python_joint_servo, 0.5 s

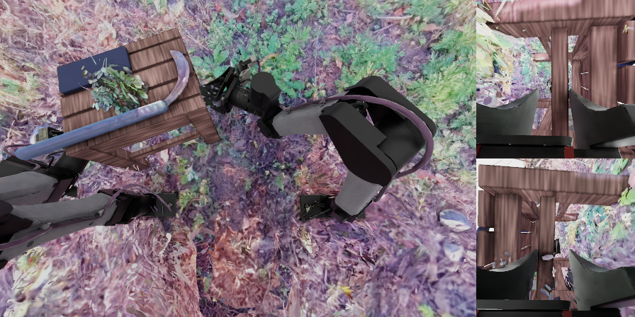R joints 41 121 56 62 -23 86, 332 115 115, 43 90 -5, 1 -6 -100, 52. L joints 67 83 16 13 86 -36, 218 387 111, 94 -35 -6, 5 -2 100, 51. Camera 58 0 547, 18 1 -98, 1 -100 -1
right.servo_j([0.721, 2.118, 0.983, 1.078, -0.406, 1.509])
right.gripper.move(0.052)
left.servo_j([1.171, 1.445, 0.283, 0.228, 1.502, -0.631])
left.gripper.move(0.051)

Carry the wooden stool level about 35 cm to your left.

right.servo_j([0.732, 2.121, 0.995, 1.074, -0.410, 1.522])
right.gripper.move(0.051)
left.servo_j([1.177, 1.448, 0.293, 0.199, 1.497, -0.693])
